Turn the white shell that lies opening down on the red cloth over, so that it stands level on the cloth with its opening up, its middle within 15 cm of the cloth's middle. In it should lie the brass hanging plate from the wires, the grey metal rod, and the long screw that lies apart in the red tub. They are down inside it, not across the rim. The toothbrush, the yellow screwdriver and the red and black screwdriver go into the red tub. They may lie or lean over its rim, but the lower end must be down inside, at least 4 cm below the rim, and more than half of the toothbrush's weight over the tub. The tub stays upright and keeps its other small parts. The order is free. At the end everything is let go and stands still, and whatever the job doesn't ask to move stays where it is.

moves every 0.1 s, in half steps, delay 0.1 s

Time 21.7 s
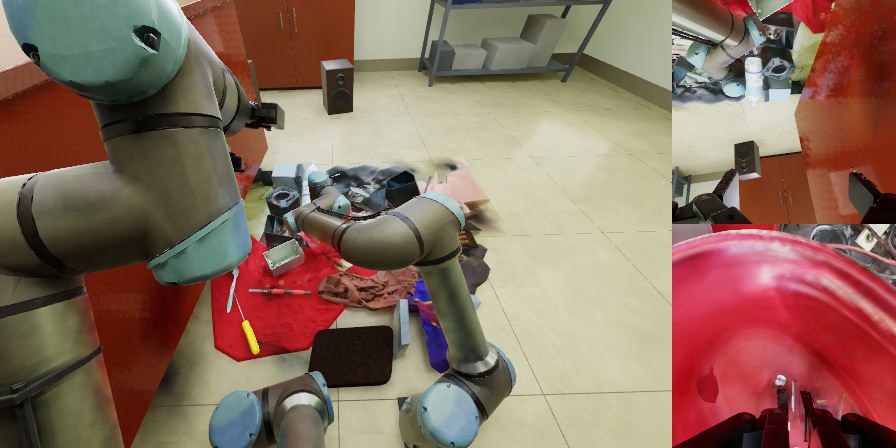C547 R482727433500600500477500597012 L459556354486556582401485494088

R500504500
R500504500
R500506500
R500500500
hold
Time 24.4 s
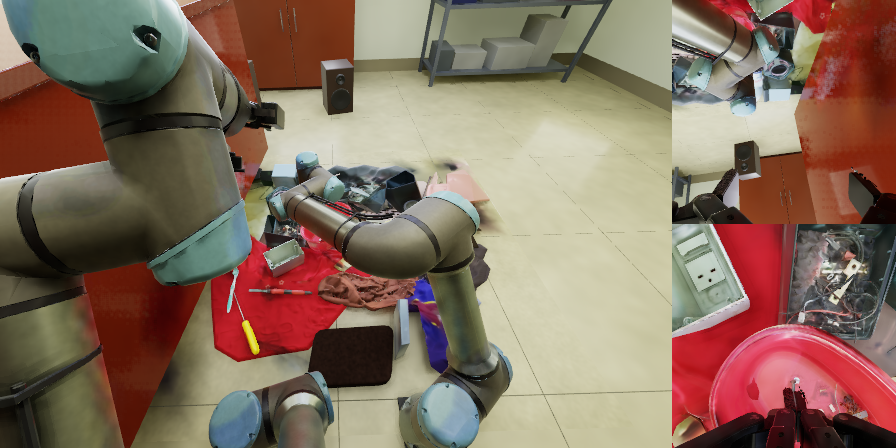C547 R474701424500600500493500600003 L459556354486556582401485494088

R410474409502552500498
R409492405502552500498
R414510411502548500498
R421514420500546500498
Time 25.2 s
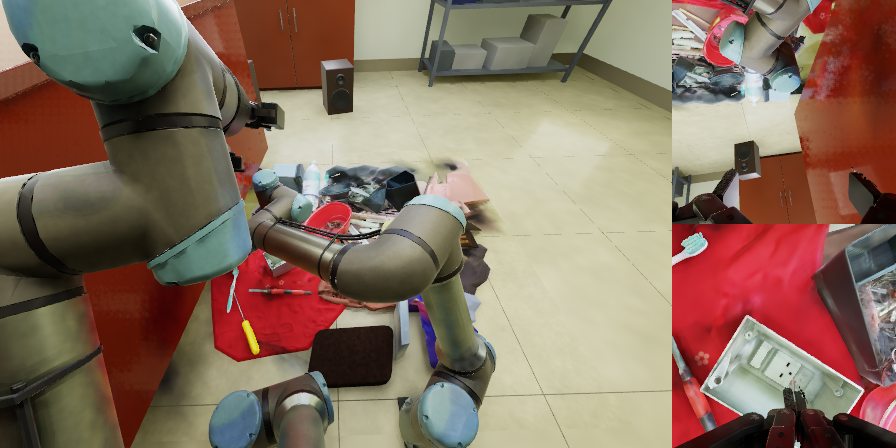C547 R447700397500600500545500589003 L459556354486556582401485494088

hold
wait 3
R498526496
R497552494500502500498
R497580494
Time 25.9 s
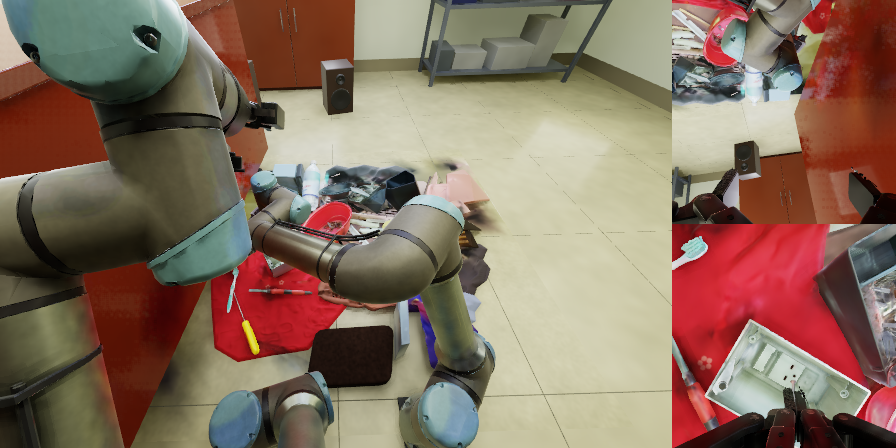C547 R446703396500600500546500589003 L459556354486556582401485494088

R498584498
R500578498
R500568498
R500538498
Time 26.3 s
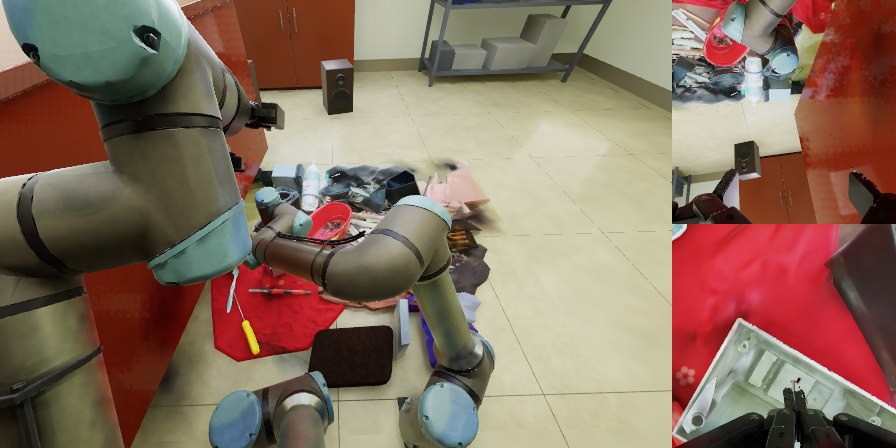C547 R446717396500600500547500588003 L459556354486556582401485494088

R502518500
hold
hold
R500500500500500500514
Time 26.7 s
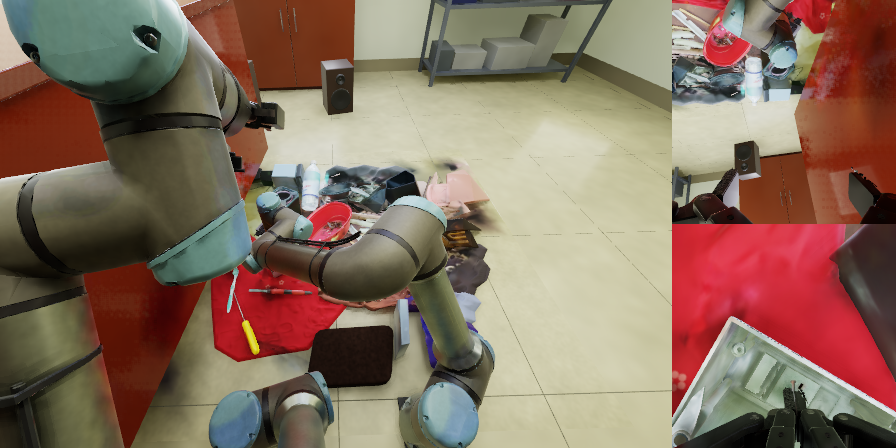C547 R446720395500600500547500588003 L459556354486556582401485494088

R500498500500500500514
R500498500500500500514
hold
hold
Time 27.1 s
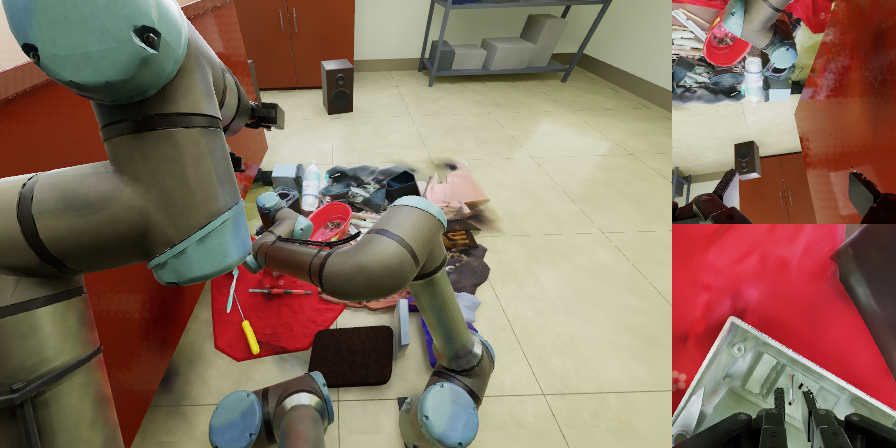C547 R446720395500600500547500588017 L459556354486556582401485494088

hold
R500472500
R500444502
R500406524504502502500
R500388546506504501500
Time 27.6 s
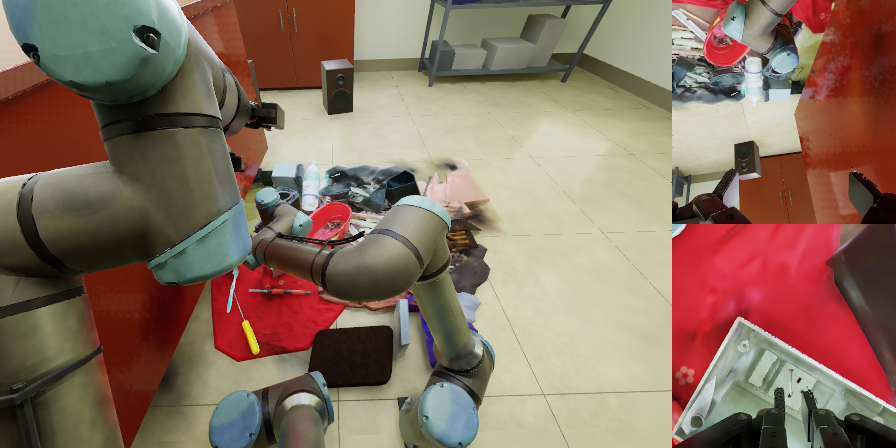C547 R446714396500600500547500588017 L459556354486556582401485494088

R499394588510506501500
R499414612512506499500
R501468633512508499500
R501502633512508497500
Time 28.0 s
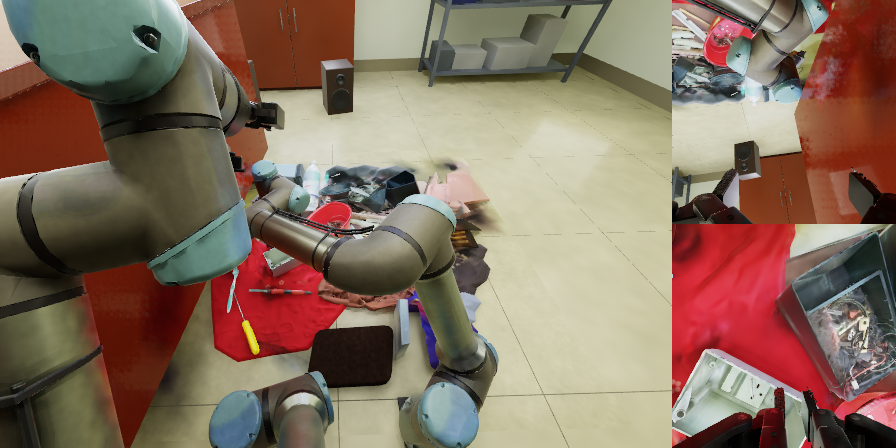C547 R445696412500600507550494586017 L459556354486556582401485494088

R502542621512508499500
R502552605510506499500
R502562566506504501500
R500558538
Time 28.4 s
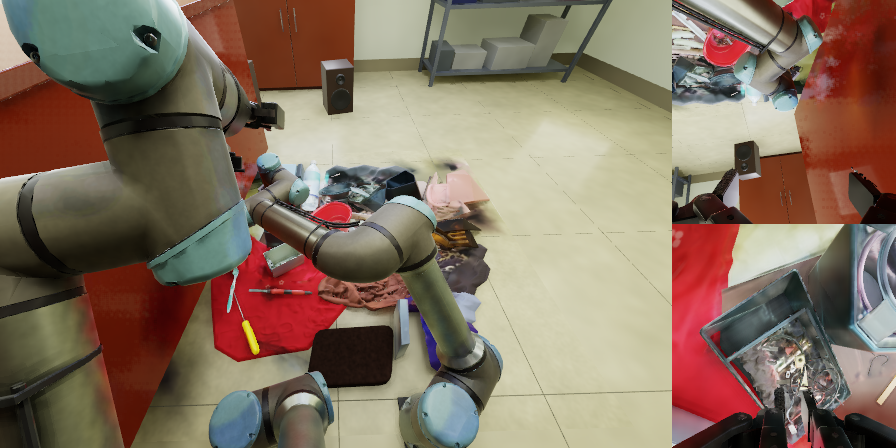C547 R445703433501599513554488583017 L459556354486556582401485494088

R501538512
R501520506
R502504500
hold
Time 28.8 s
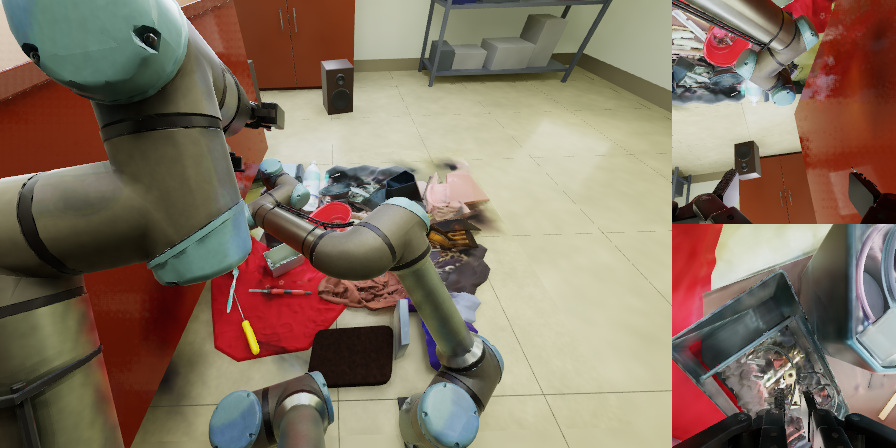C547 R445708436501599514554488583017 L459556354486556582401485494088

hold
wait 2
R504508502503492510509
R506514503506482521509
R508520503509470535508
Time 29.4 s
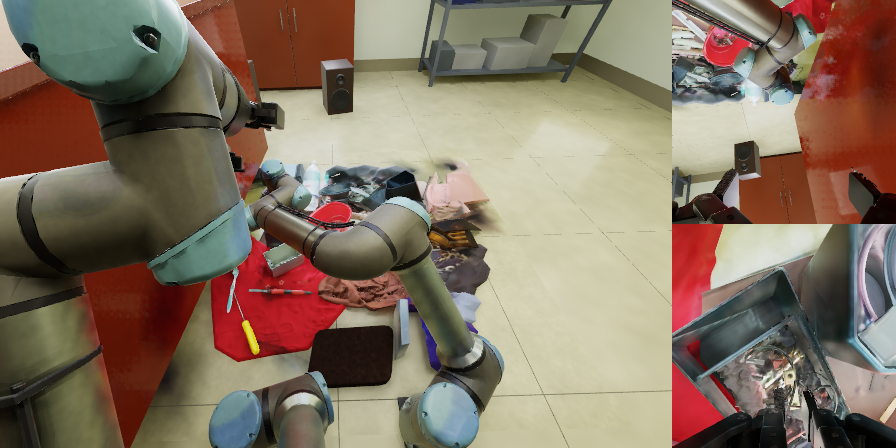C547 R446710436497599515552489584021 L459556354486556582401485494088

R506520503510466539500
R502526504509474531500
R495528506504486517500
R494520503501496506500
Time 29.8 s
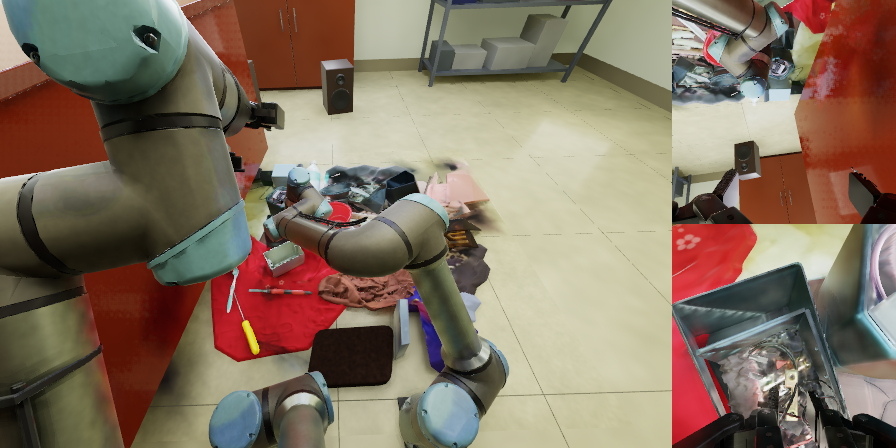C547 R447714437474595518538493592025 L459556354486556582401485494088

R498512500
R500502498
hold
hold
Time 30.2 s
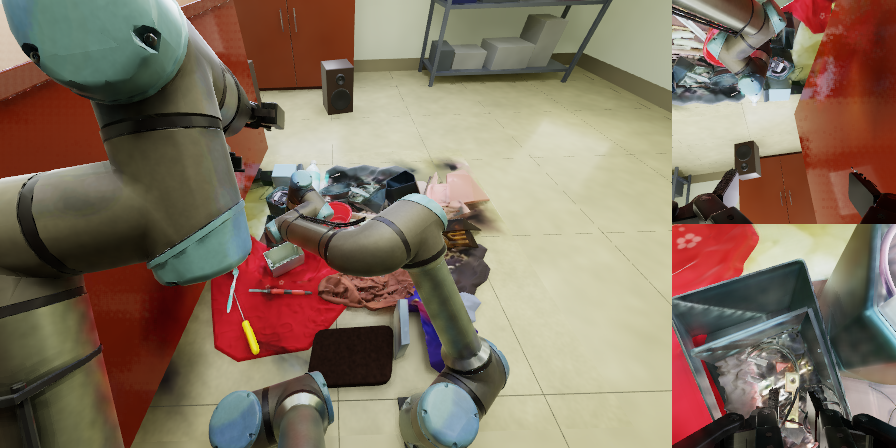C547 R446717437472594518538494592025 L459556354486556582401485494088

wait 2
R498500500
R498502500
R498504502
R496504502
R496506502
R498506500
R498506500
R498506500
R498506500
R498506500
R498504500
hold
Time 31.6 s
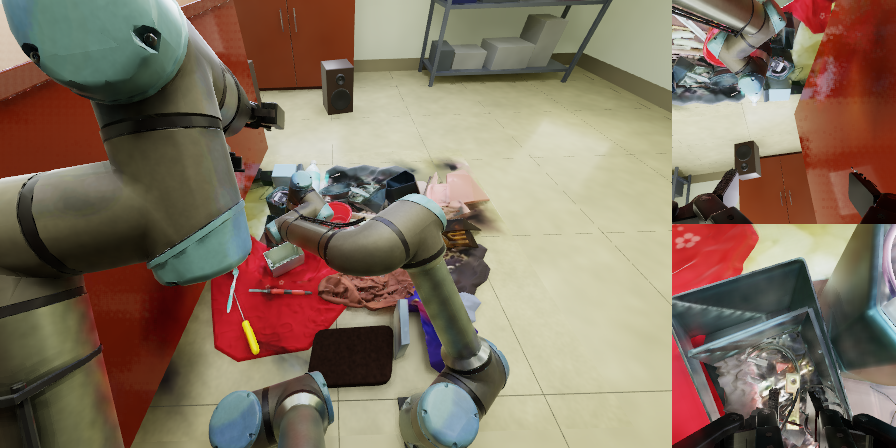C547 R446717437472594518538494592025 L459556354486556582401485494088

R498502500500500500475
R498500500500500500475
R500500500500500500476
R500498500500500500490
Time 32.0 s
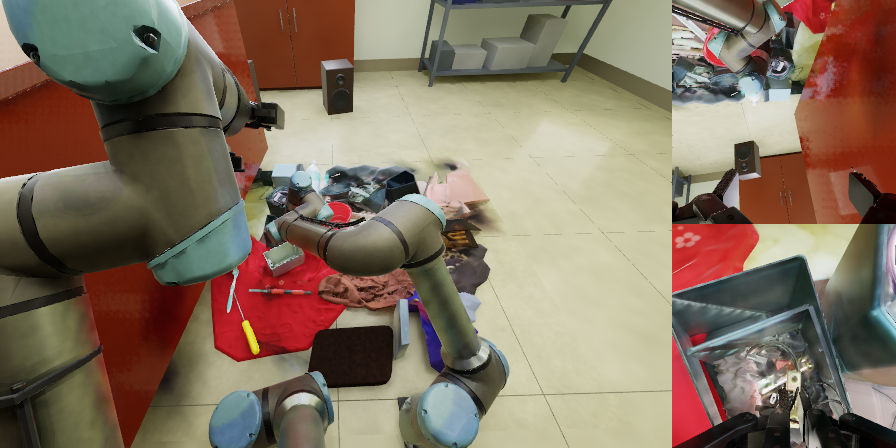C547 R446718437472594518538494592010 L459556354486556582401485494088

R500500500500500500490
R500500500500500500490
R500484500
R500470500
R500460500
R500462500
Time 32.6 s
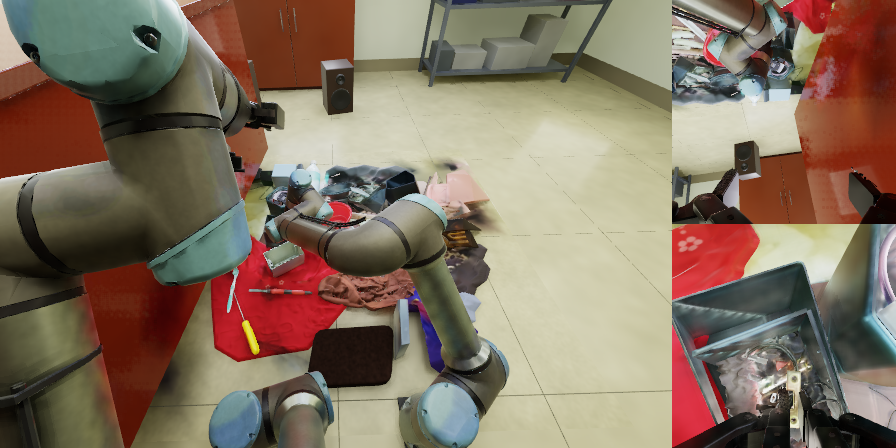C547 R446715437472594518538494592010 L459556354486556582401485494088

R500476500
R500488502
hold
hold
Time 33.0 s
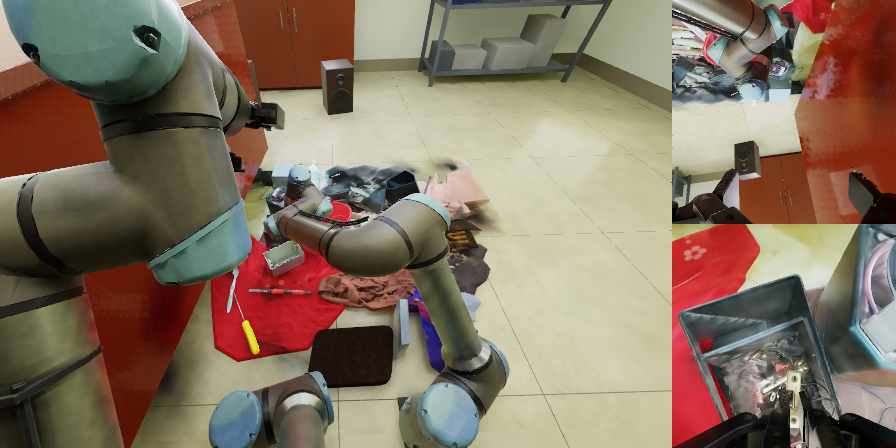C547 R446711437472594518538494592010 L459556354486556582401485494088

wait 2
R501478492500500498490
R501458486498500496490
R502448456497504490490
R505458430494508483490
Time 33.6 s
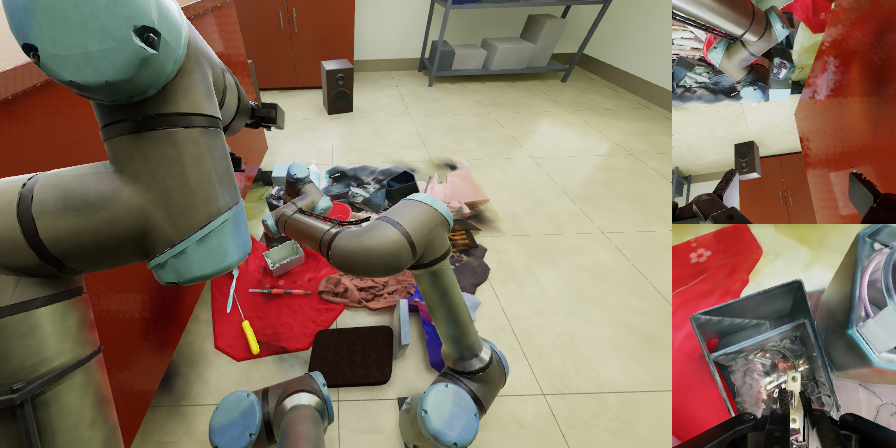C547 R446707435474595517538494592010 L459556354486556582401485494088

R508460392490512477490
R510458376487512473490
R509454370487512473490
R508458376489512473490
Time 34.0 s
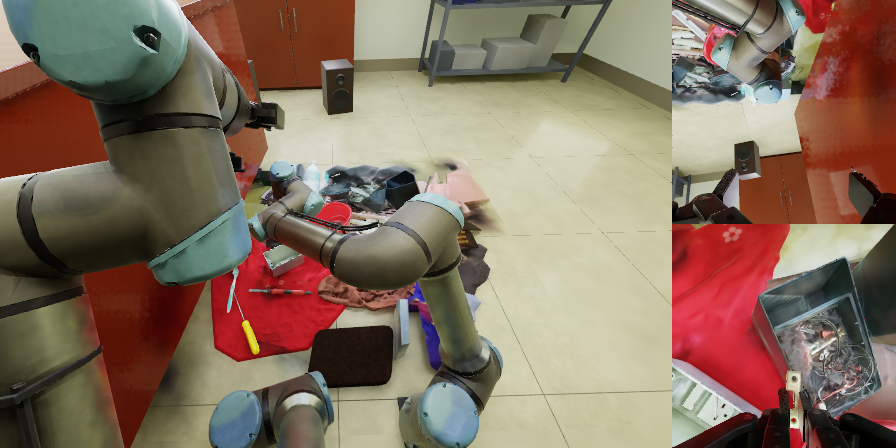C547 R447699416489599512543494590010 L459556354486556582401485494088

R508474402492510479490
R505488424494508483490
R504516460495504489490
R502532478497502494490
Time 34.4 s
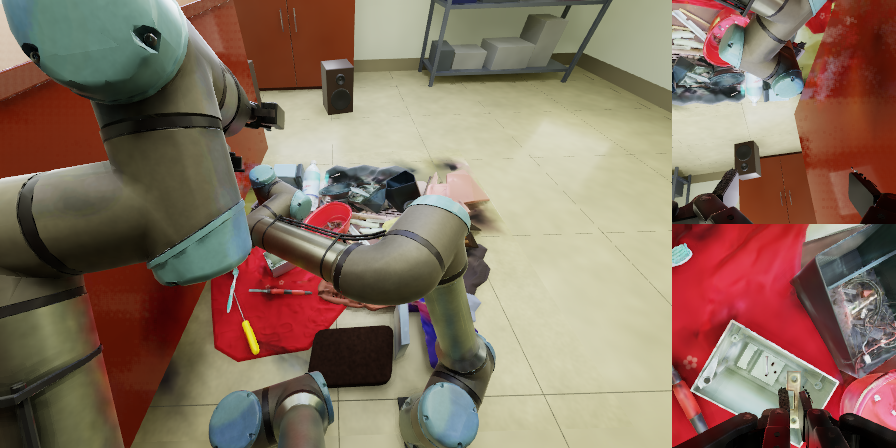C547 R449695399503600507547493588010 L459556354486556582401485494088

R503530494
R500516496
hold
hold
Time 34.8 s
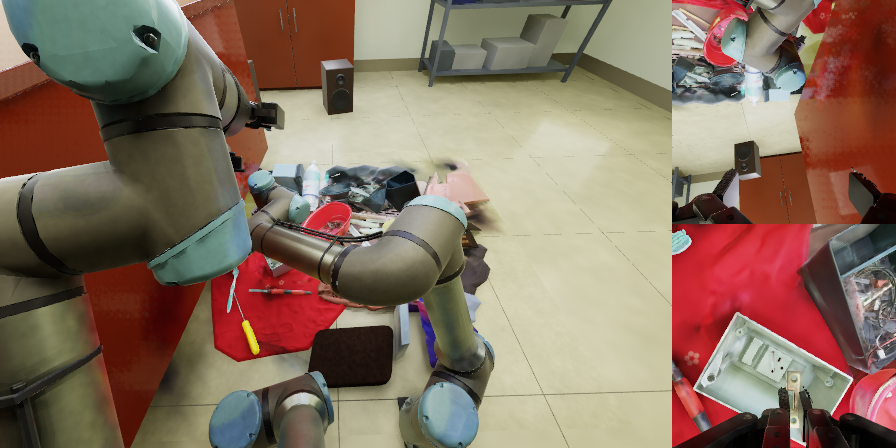C547 R449699398505600506548493588010 L459556354486556582401485494088

hold
R500530498
R500558500
R500584500
R500590500
R500582500
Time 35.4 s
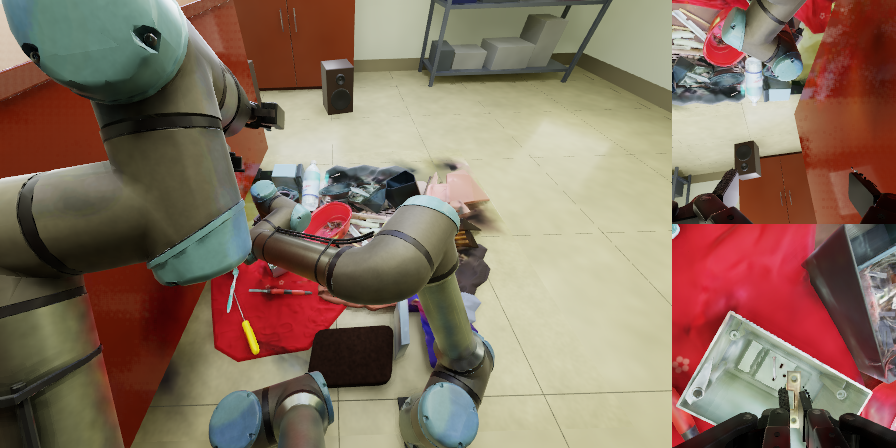C547 R449710398505600506548493588010 L459556354486556582401485494088

R500572500
R500540500
R500518498
hold
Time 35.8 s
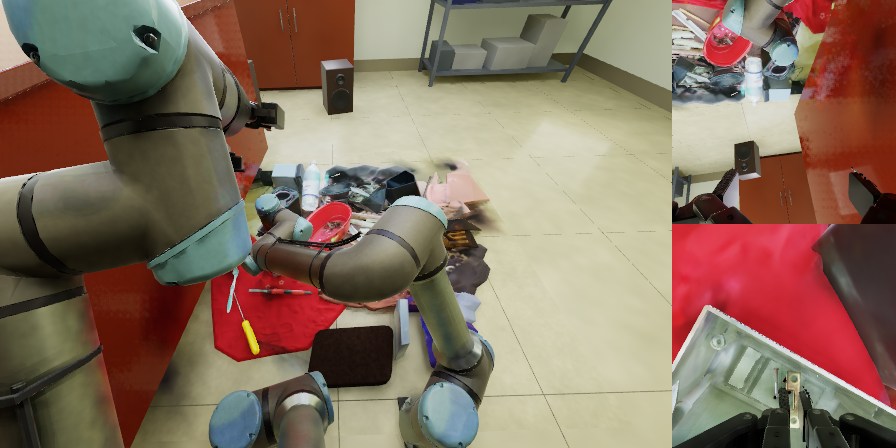C547 R449721398505600506548493588010 L459556354486556582401485494088

hold
hold
R500498500500500500514
R500498500500500500512
R500498500500500500512
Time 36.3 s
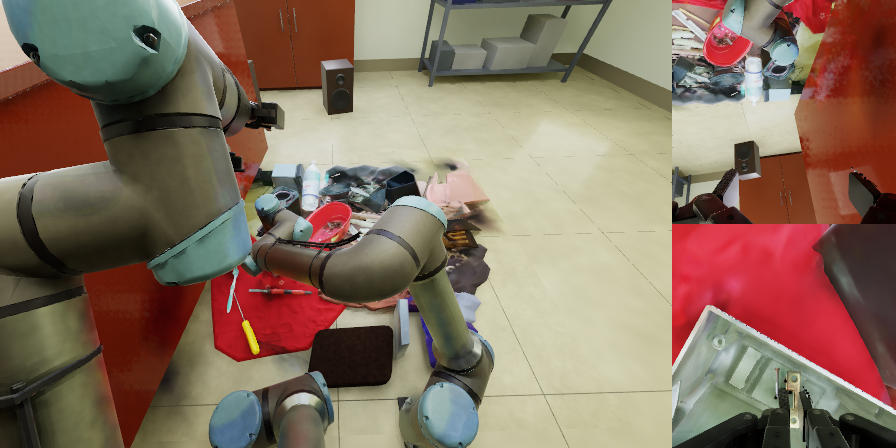C547 R449721397505600505548493588015 L459556354486556582401485494088

hold
hold
hold
R498470500
R496442498
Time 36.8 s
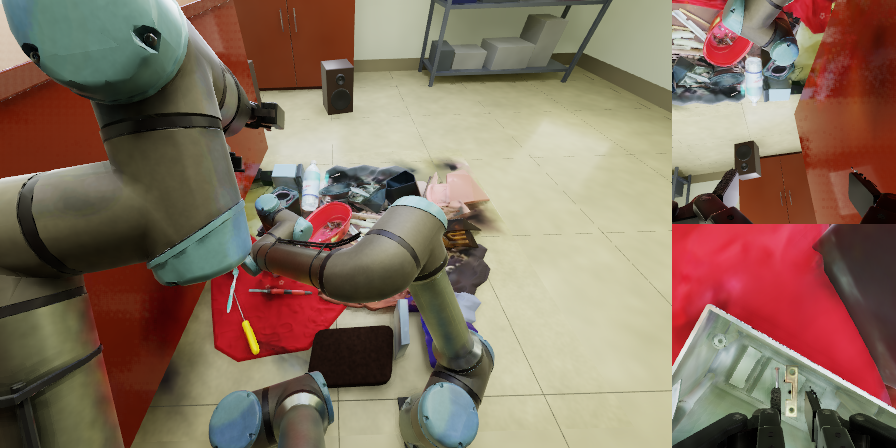C547 R449720397505600505548493588022 L459556354486556582401485494088

R496398496
R501380494
R525388492500496502500
R547416489502494502500
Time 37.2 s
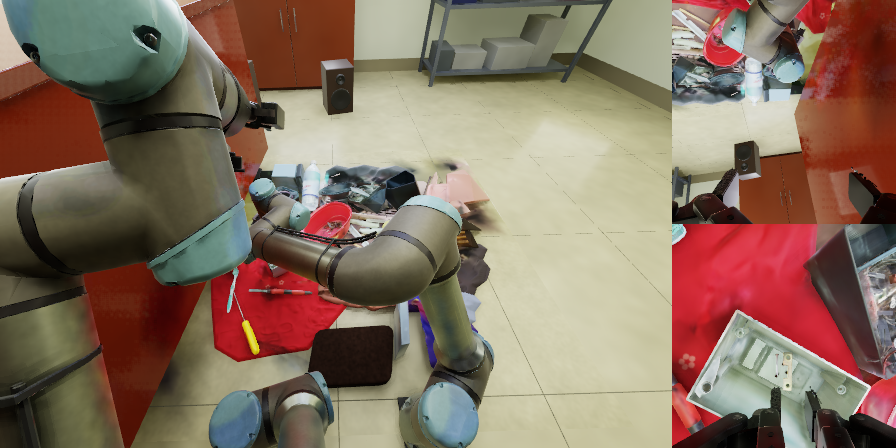C547 R449702396505600505548493588022 L459556354486556582401485494088

R594458485502490504500
R622484484502488504500
R648506484501484506500
R652510483501484506500
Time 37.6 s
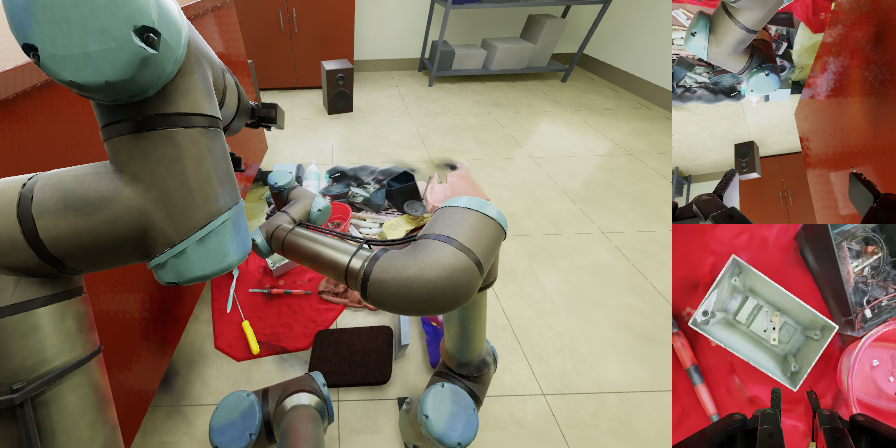C547 R466695394502600507542493591022 L459556354486556582401485494088

R656514483501484506500
R656514485501484506500
R656514491503484508500
R657514495503484508500
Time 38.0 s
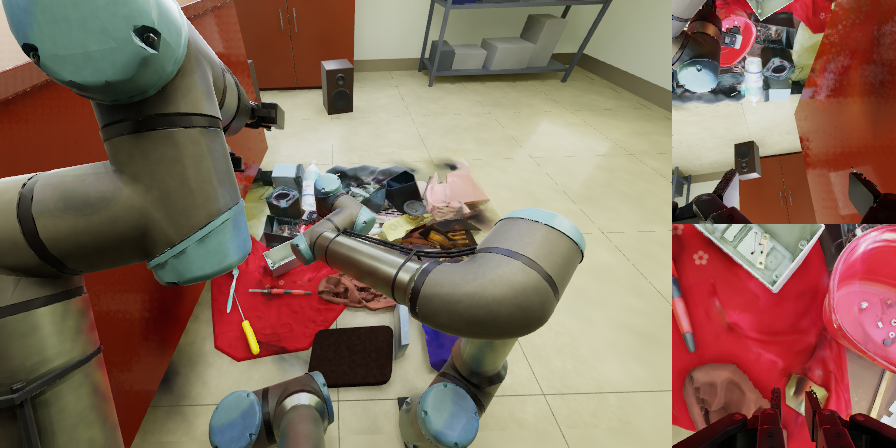C547 R495697391497600508532494594022 L459556354486556582401485494088

R656514503503484506500
R656514509501482506500
R655514517501482506500
R655514521501484506500
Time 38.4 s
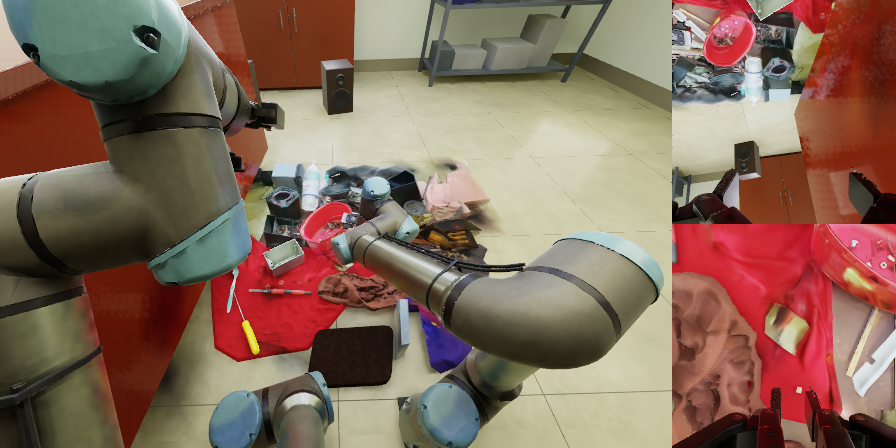C547 R524699392492599509522493597022 L459556354486556582401485494088

R654514529501484506500
R653516535501484506500
R651516543501484508500
R650514547503484506500
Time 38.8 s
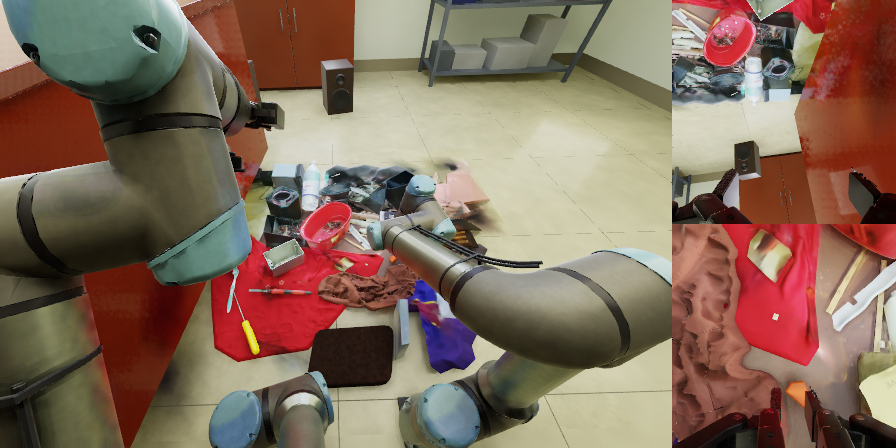C547 R553702397487599508512493599022 L459556354486556582401485494088

R648514551503484506500
R650516551501484506500
R640518548501486506500
R634518545501486506500
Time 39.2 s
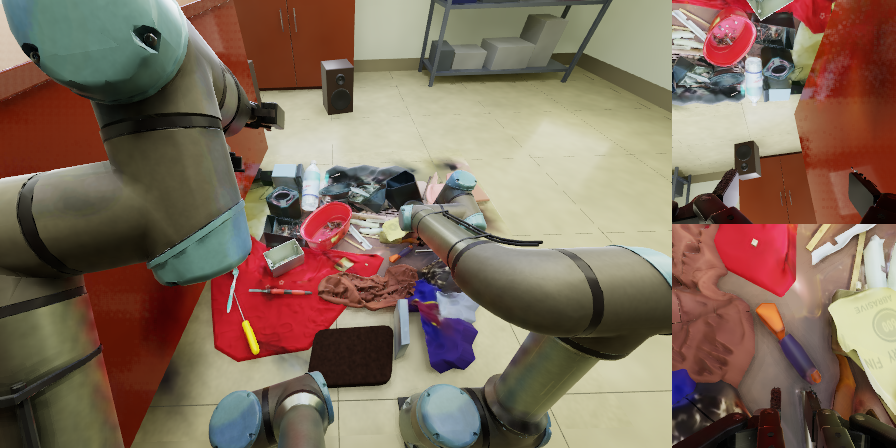C547 R580704406482598509502492600022 L459556354486556582401485494088

R595540535502490504500
R564558528500492504500
R521570516
R503564510
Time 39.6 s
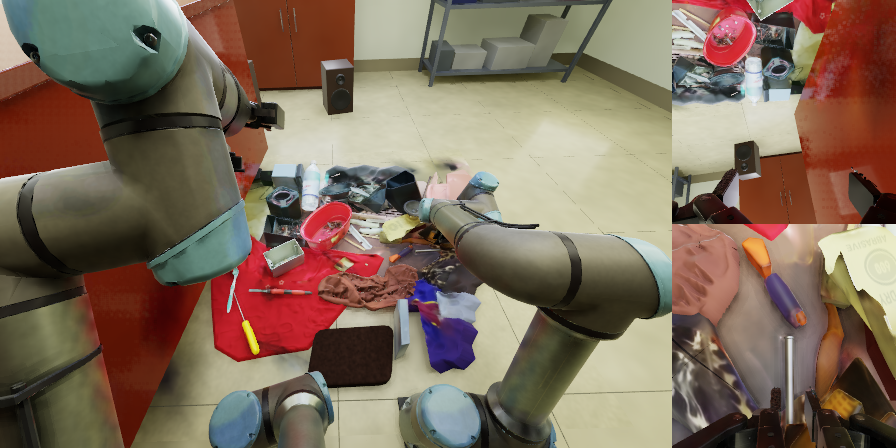C547 R596712413479597508496491600022 L459556354486556582401485494088

R494540503
R496520502
hold
hold
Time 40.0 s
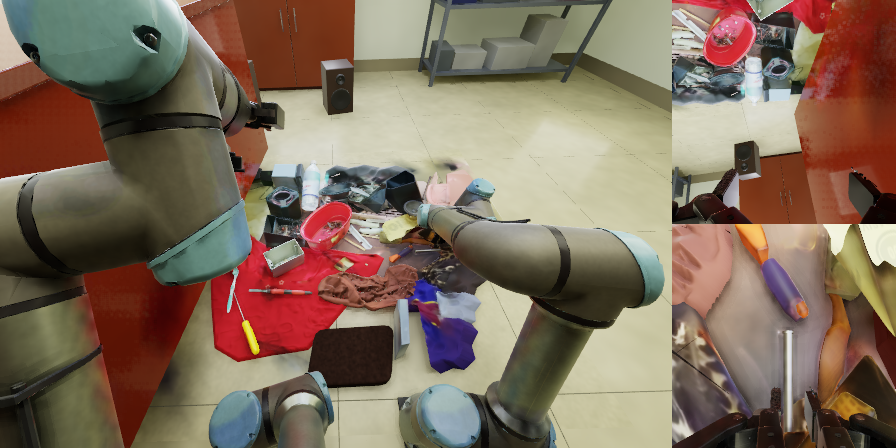C547 R596718414478597508496491599022 L459556354486556582401485494088

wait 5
R496520498
R492542495
R488552495
R490546499
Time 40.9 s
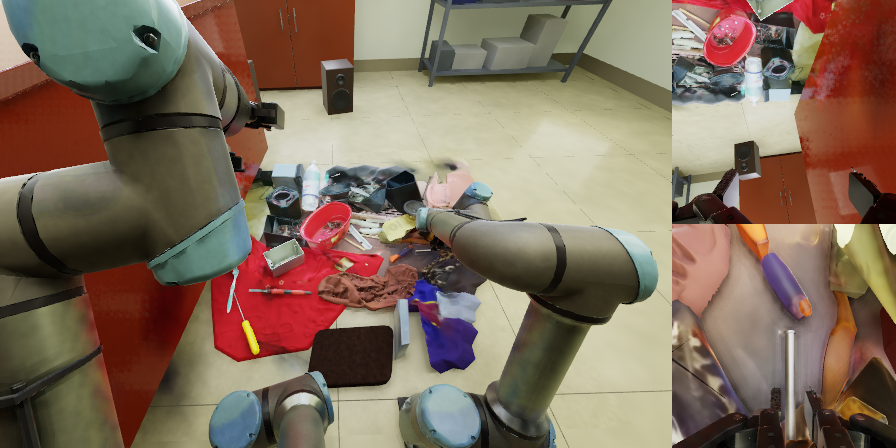C547 R595722414478597508496491599022 L459556354486556582401485494088

R492530499
R496520500
R498508498
R498506498
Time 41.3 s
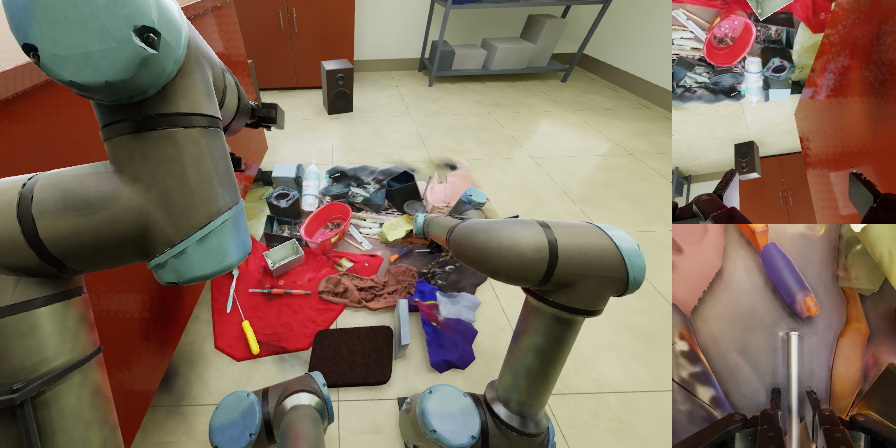C547 R594728414478597508496491599022 L459556354486556582401485494088

hold
hold
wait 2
R500500498500500500478
R500498500500500500478
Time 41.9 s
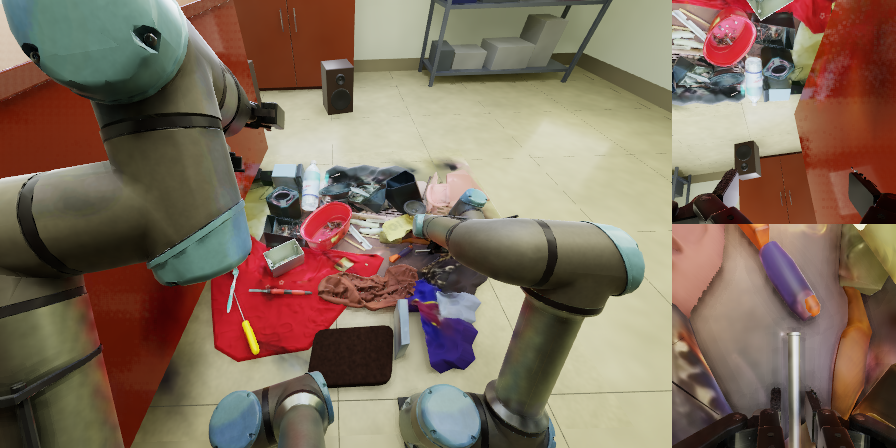C547 R594728414478597508496491599021 L459556354486556582401485494088

R500498500500500500480
R500496500500500500489
R500498500500500500489
R500498500500500500489
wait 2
R494498497
R489498493
R487472485
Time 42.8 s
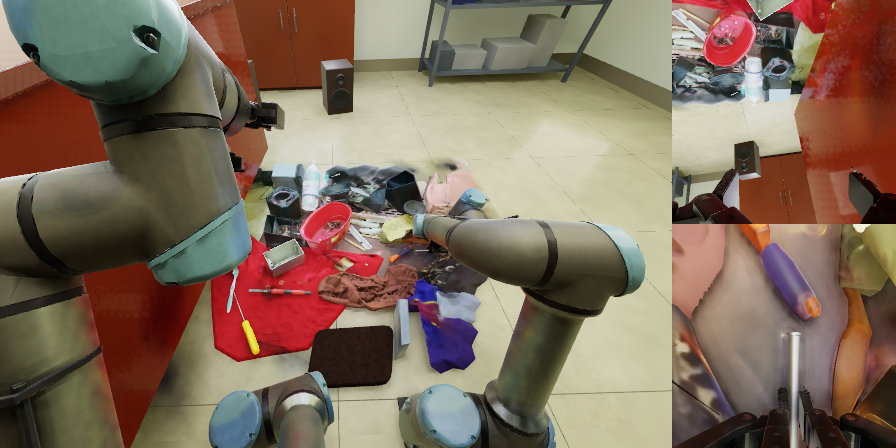C547 R593728413478597508496491600011 L459556354486556582401485494088

R490446481
R471418469500498498490
R452412461500496496490
R412424453501490494490
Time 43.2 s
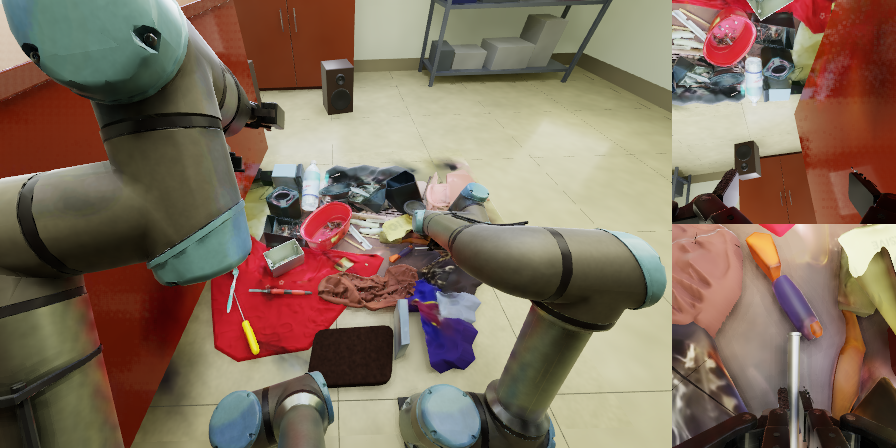C547 R589717409479597508495491599011 L459556354486556582401485494088

R386440453501488492490
R364456453499486492490
R362458452499488490490
R360464454499486490490
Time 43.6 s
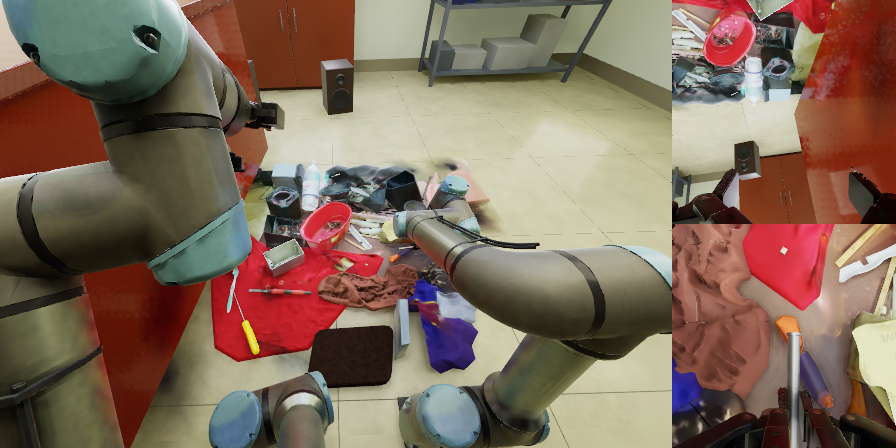C547 R568706401483598507487491599011 L459556354486556582401485494088

R362464456501486490490
R359468462501486492490
R356470468501486490490
R352476476499486490490
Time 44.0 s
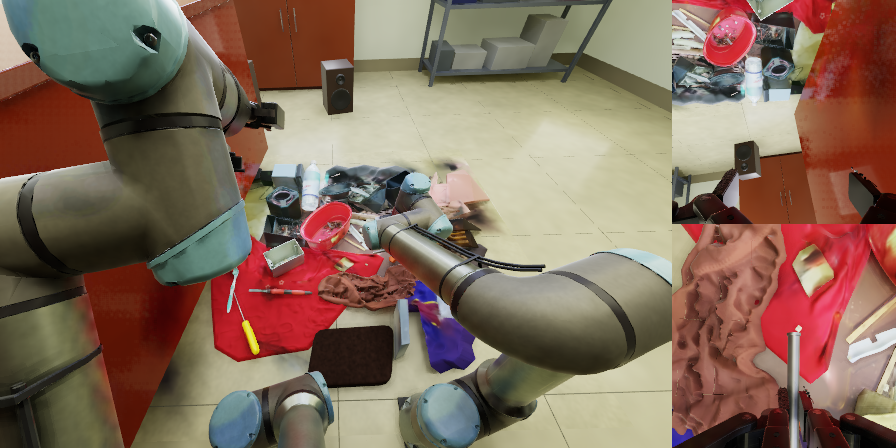C547 R542699393488599506478492597011 L459556354486556582401485494088

R351478483499486490490
R348484491501486490490
R350488495501484490490
R349492501501484490490
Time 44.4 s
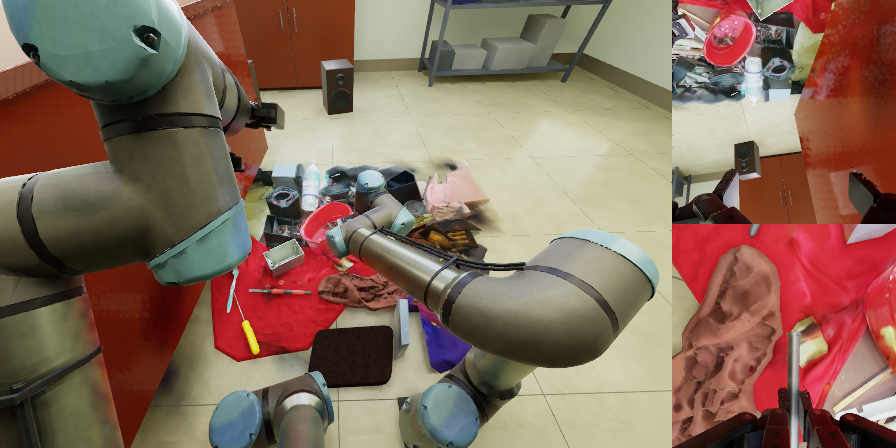C547 R514695391494600505468493595011 L459556354486556582401485494088

R349494505499486490490
R348498511499486488490
R350500514499486488490
R350502517501484490490
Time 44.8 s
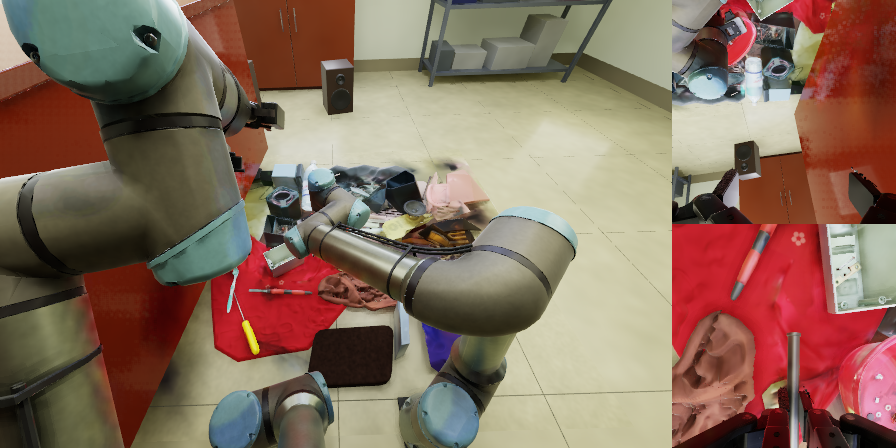C547 R486693392500600505459496591011 L459556354486556582401485494088

R349504519501486490490
R361506521501486490490
R373508520499488490490
R410506513499490494490
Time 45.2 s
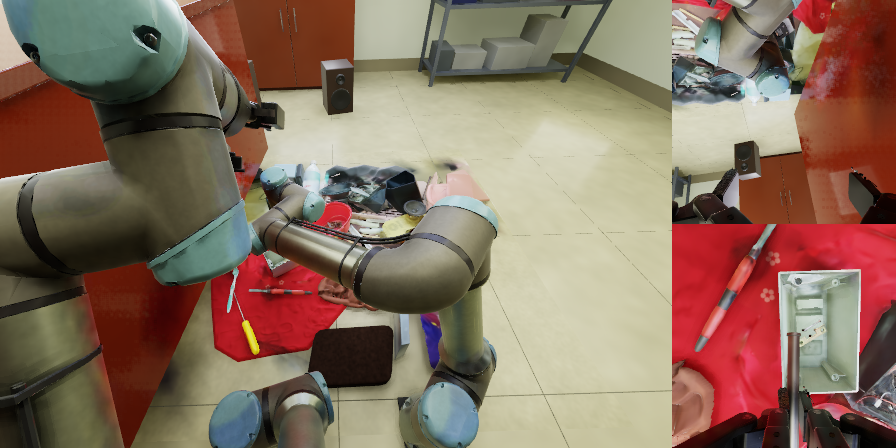C547 R459693396506600505451498587011 L459556354486556582401485494088

R437506510500494496490
R473504505
R490504503
hold
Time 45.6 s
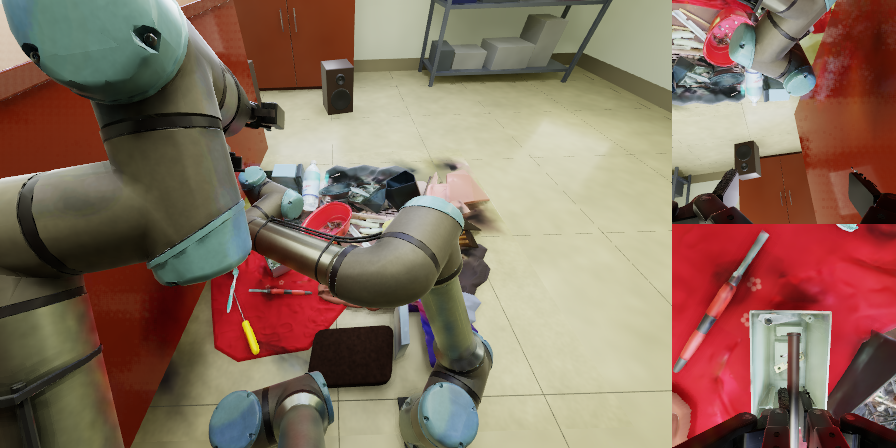C547 R448694397508600506447499585011 L459556354486556582401485494088

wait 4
R502530502
R502558502
R502584502
R502588500
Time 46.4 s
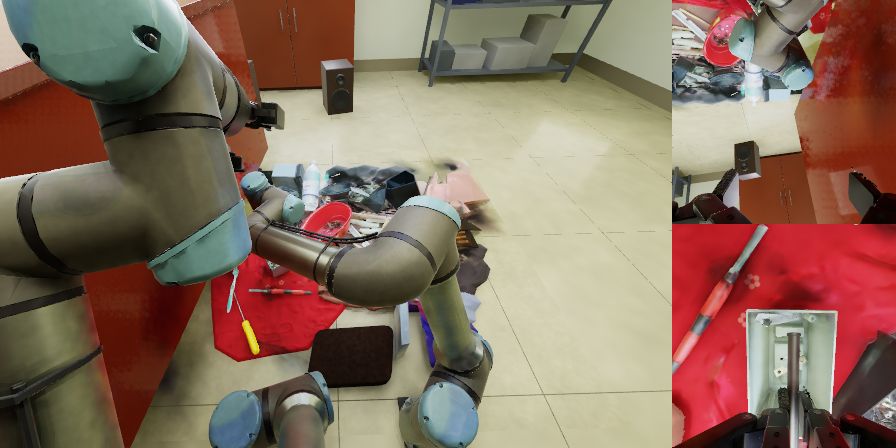C547 R448700397508599506447499585011 L459556354486556582401485494088

R500580500
R500570500
R500540502
R500518500
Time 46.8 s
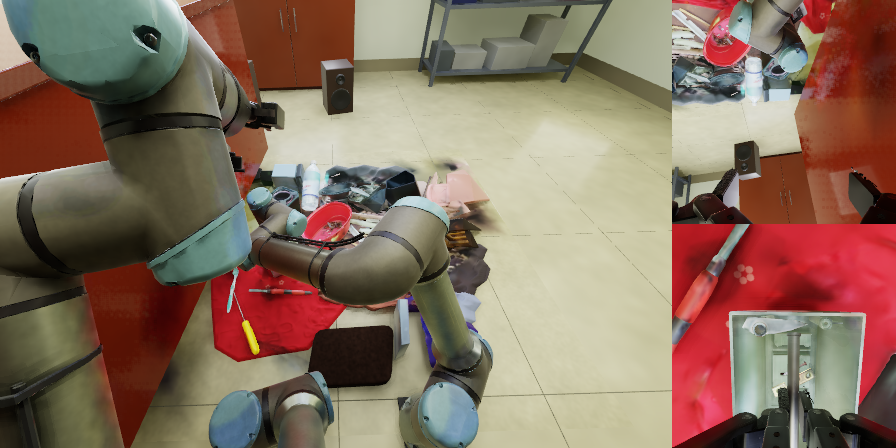C547 R448714397508599506447499585011 L459556354486556582401485494088

hold
hold
R500498500500500498514
R500498500500500498508
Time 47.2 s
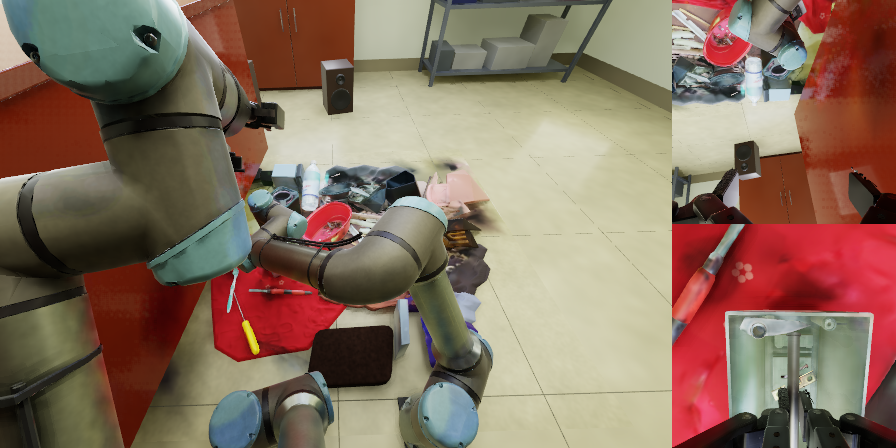C547 R448715397508599506447500585011 L459556354486556582401485494088

R498498500500500500508
hold
hold
hold
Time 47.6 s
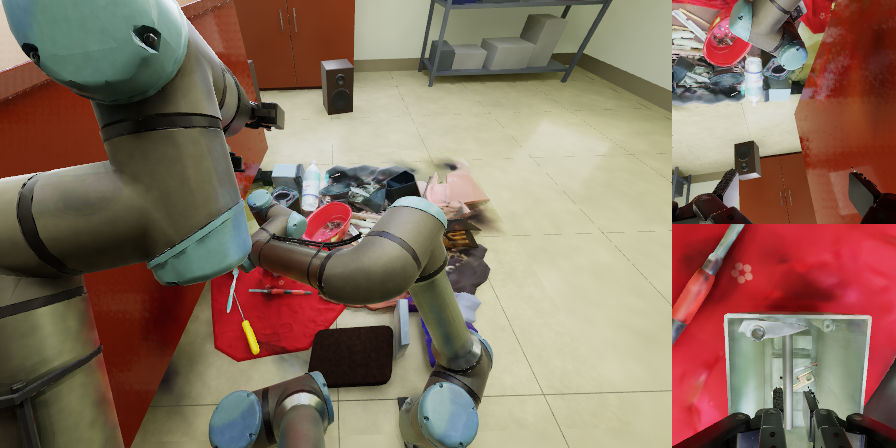C547 R448715398508599506447499585019 L459556354486556582401485494088

hold
R498472498
R494446495
R486422481500488502500
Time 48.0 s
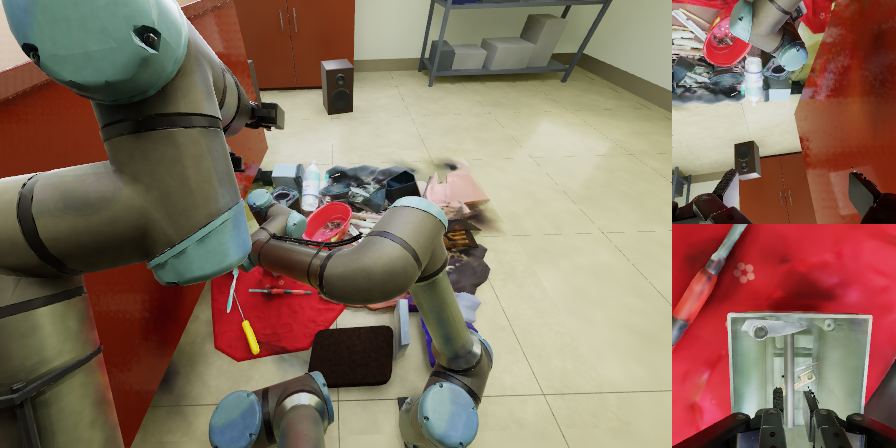C547 R448713397509599505447500585019 L459556354486556582401485494088

R479418464500476502500
R470436439498456504500
R465458422497446506500
R465482410495438506500
